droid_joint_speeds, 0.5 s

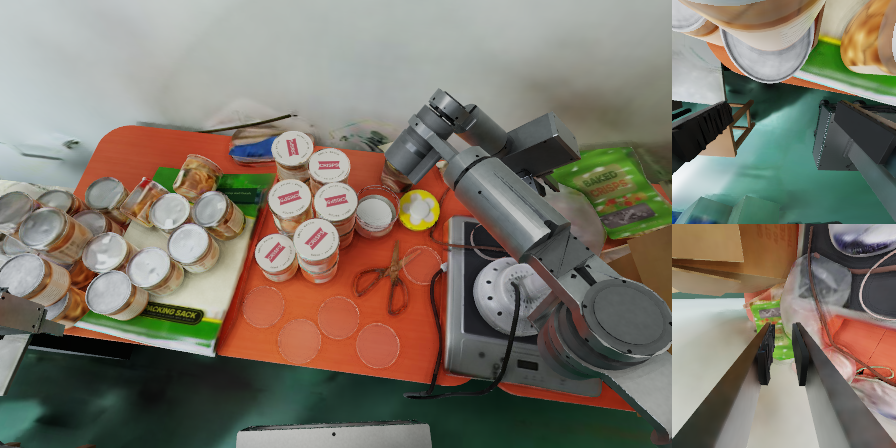R joints 164 -102 -16 -6 53 -107 29, 612 -406 214, -10 -78 -62, 7 62 -79, 16. L joints 57 73 -87 -107 -14 142 -22, 405 537 119, -2 0 -100, 1 -100 0, 96. Camera 289 2 781, 42 -3 -91, -4 -100 1

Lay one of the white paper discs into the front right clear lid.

[0.01, -0.09, 0.43, 0.77, -0.42, 0.23, 0.16, 0.84, 0.00, 0.00, 0.00, 0.00, 0.00, 0.00, 0.00, 0.00]
